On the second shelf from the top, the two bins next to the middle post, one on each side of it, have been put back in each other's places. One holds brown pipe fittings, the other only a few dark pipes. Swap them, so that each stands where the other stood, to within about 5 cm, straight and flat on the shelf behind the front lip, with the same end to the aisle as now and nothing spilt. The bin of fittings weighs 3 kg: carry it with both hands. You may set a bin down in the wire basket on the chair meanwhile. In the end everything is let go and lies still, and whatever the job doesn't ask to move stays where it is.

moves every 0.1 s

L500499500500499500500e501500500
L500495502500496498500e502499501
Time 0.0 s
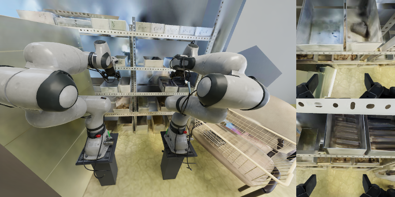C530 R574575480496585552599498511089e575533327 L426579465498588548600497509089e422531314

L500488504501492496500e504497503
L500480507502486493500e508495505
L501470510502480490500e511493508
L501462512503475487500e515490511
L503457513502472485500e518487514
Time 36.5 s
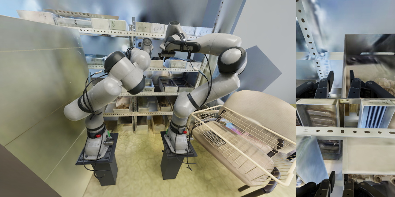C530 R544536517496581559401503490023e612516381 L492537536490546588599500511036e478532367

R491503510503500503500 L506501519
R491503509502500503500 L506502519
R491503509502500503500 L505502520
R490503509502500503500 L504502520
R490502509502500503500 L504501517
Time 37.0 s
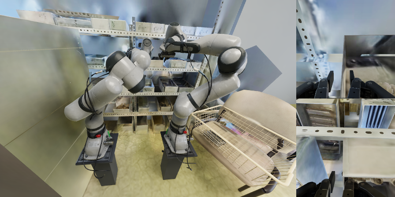C530 R544538518496580559401503490023e612516382 L492538540490546588599500511036e478532370

R490501508502500503500 L505500514
R490500508502500503500 L506500511
R490499508502500503500 L506500509
R490499508502500503500 L506500509
R491499508502501503500 L505501509
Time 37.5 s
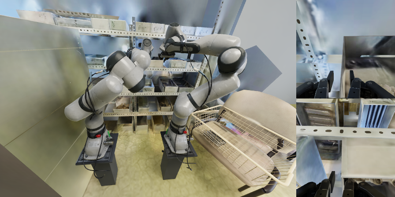C530 R543538519495580560401502489023e612516382 L492538541491546588599500511036e478532371

R492499506502501503500 L504501508
R495499504 L502500506
R497499502 L501499503
hold
hold
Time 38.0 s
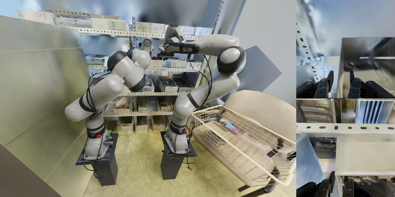C530 R541538520494579561401500490023e612516383 L493537543491545589599500510036e478532373

hold
L500501499
L500502499
L500502499
L500501499
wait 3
R501500500500500500478 L499501499500500500464
R501500500500500500478 L499501499500500500464
R501500500500500500482 L499501499500500500467
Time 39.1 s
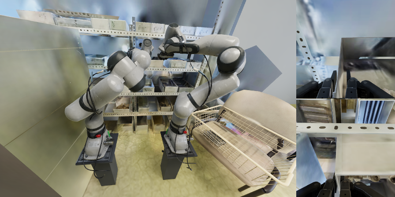C530 R541538520494579561401500490010e612516383 L493537543491545589599500510023e478532373

R501500500500500500491 L499501499500500500477
L499501499500500500486
hold
hold
hold
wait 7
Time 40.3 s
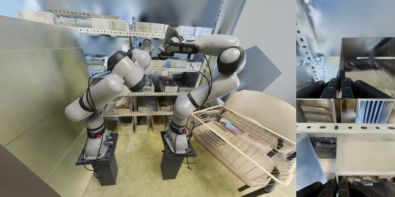C530 R541538520494579561400500490004e612516383 L493537543491545589599500510004e478532373

hold
R500495500 L500496499
R501490500 L499491499
R501486501 L498487499
R501482501 L497482500
R501482501 L497482500
R501482501 L498482500
R501482501 L498482500
R501482501 L498482500
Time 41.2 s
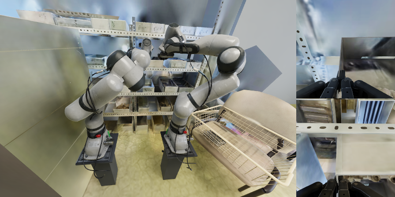C530 R541538520494579561400500490004e612516383 L493537543492546588600499509004e478532373

R501482501 L497482500
R500482502 L496482501
R499482504 L496482502
R499483504 L496482503
R499485504503499500497 L496482504503499501496
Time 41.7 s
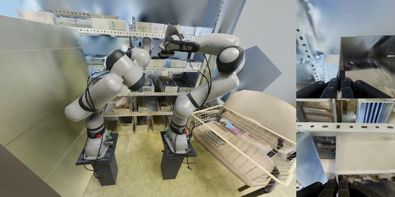C530 R542536520494580559401500490004e611516384 L493537542492548587600499509004e477531373

R499489503 L496483504503499501496
R499494502 L497485505503499501496
R499498500 L497488504503499502496
L498491504503499501496
R499503500 L498494503
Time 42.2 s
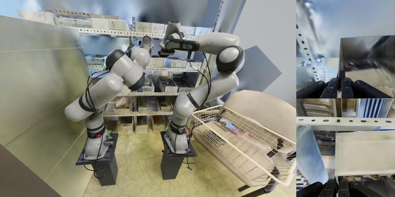C530 R542532521494579561401500490004e611516384 L493534543492547588600499510004e477531373

R499504499 L498496503
R499505499 L498496503
R500504499 L498496503
R500504499 L498497502
R501504499 L499497502
R501504499 L499497502
R501504499 L499498502
R501503499 L499498501
R502503499
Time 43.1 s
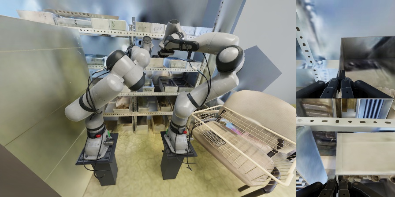C530 R541533520494579561401501489004e610515384 L492533543491546589599500510004e477531374

R502502500
R503501500
R503501500
R503500500
R503500500
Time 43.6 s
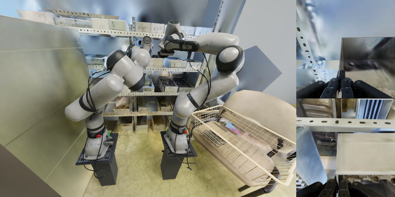C530 R541533520494579561401501489004e610515384 L492533543491545589599500511004e478532374

R503500500
R503500500
R502500500
R502500500
R502500500
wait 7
R502495499500501500497 L501497499499501500496
R503490497500502500497 L502492498
R503486493 L504488496499502500496
R503483490500503500497 L505485494499503500496
R503484485499503500497 L504488489499503500496
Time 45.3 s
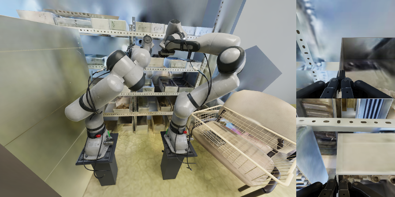C530 R542532520493578562401500489004e612516383 L494530543492544590600499510004e478531373

R502488481499503500497 L503492484498502500496
R501493473498503500497 L502497475497502501496
R501497466498502499497 L501502467497502501496
R500502456 L500507456496501501496
R501505448 L500509448497501502496
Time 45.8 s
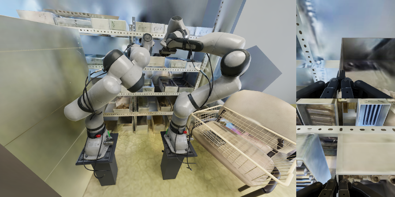C530 R543529513495578562400501491004e614518379 L495528537494543590600497508004e476531368

R500506458 L499509457497500503496
R500505455 L499507454498500503496
R500504454 L499506452498499503496
R499503460 L497506458498499503496
R499498456 L497501454498499502496
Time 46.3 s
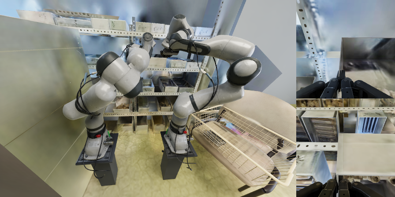C530 R545530497495578562400501491004e620525371 L497528522495544589600498506004e474533354

R499494453 L498498451498498502496
R499492451 L497495448498498502496
R499489448497501501497 L497492445499498502496
R499488446497501501497 L497491444499498502496
R499487446497501501497 L496491443499498502496
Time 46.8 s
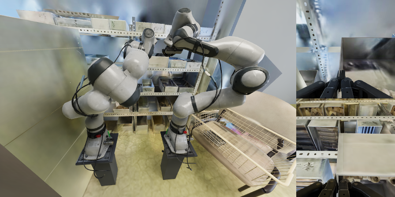C530 R547525481496578563400502492004e624531364 L499524506496545589600498506004e472537341

R497492459497500502497 L495495456499497502496
R497493459497500502497 L494496456499497502496
R496494458497500501497 L493498455499497503496
R496494453497500501497 L493498450498497503496
R495495461497500501497 L492499458498497503496
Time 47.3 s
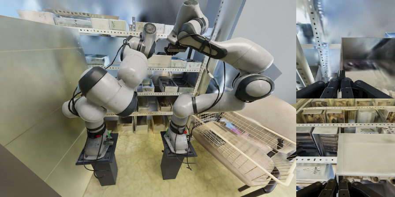C530 R548522466496578563400501492004e626537359 L501520491496545589600498505004e469542331

R495495458497500501497 L492499455499497503496
R495496457497500501497 L492500454499497502496
R495496452497500501497 L492500449499497502496
R494497461497500501497 L491502458499497502496
R494496459497500501497 L491501456499497503496
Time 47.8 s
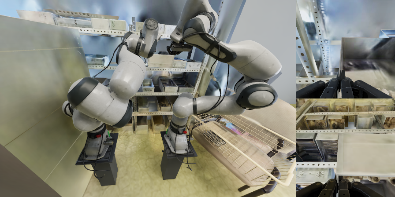C530 R550520451495577563400501492004e628542354 L502518476497544590600497505004e466549322

R494495458497500501497 L491500455499497503496
R494494454496500501497 L490499450498497503496
R493494463496500500497 L490500460499497502496
R480493468496499500497 L477499464499497502496
R467492473496499500497 L464499469499496502496
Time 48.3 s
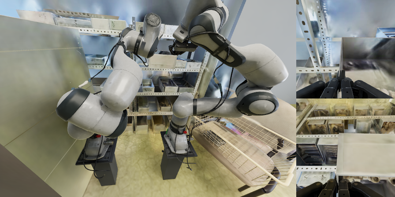C530 R550518438495576564400500492004e628546351 L502516462496544589600498506004e461555315

R456492474495499500497 L453499470499496502496
R447492480495499500497 L444499476498497502496
R441491486495499500497 L438499483499497502496e472506480
R438491493494500499497 L435500489499498503496e471502482
R450493498494500500497 L447501495499498503496
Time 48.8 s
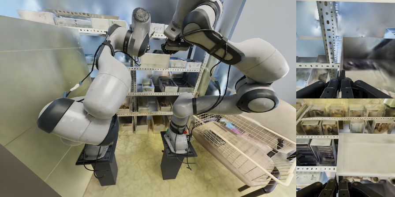C530 R535517431494576565400500490004e624540351 L487515455494545589600497508004e454558308

R451493500494500500497 L448501497499499503496
R451492500494500500497 L448500498499499504496
R447492499495501500497 L444497497500499504496
R456492499495501500497 L453498497500500504496e479499490
R454493499495501500497 L451498497500500504496e476499490
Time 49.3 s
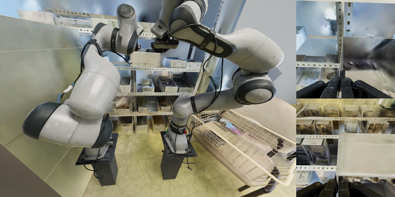C530 R521516430493576564401501489004e617532352 L473514454493546589599496510004e449558306

R453493499495501500497 L450499497500500504496
R449493499495501500497 L447499497500500504496
R458494500495501500497 L456499499501501504496
R457494500494501500497 L455499499501501504496
R455494499494501500497 L453499498501501504496e478500492
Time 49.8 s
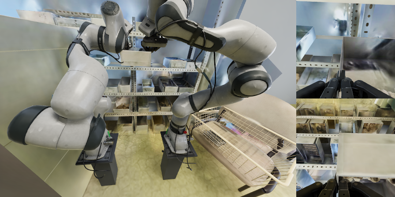C530 R505515429493576565401501488004e608523355 L456513452492546588599496511004e443559303

R451494499494501500497 L449498497501500505496e477500492
R460495499494502500497 L459499498501501505496
R459495499494502500497 L458499499500501505496
R458495499494502500497 L457499500500501505496
R453494499494502501497 L452498499500501505496
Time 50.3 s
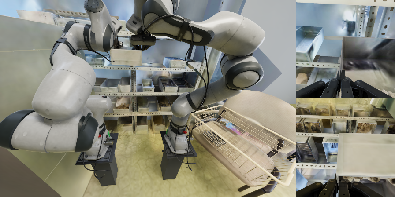C530 R491513428493576565401501487004e599516358 L443512450492546588599495512004e438559301

R462495500494502501497 L461498500500501505496
R460495501494502500497 L459499501500501505496
R459495502494502500497 L458499502500501505496e482496497
R455495502495502500497e454482517 L454499502500501505496e482495497
R464495502495503500497e461485514 L463499503500502505496
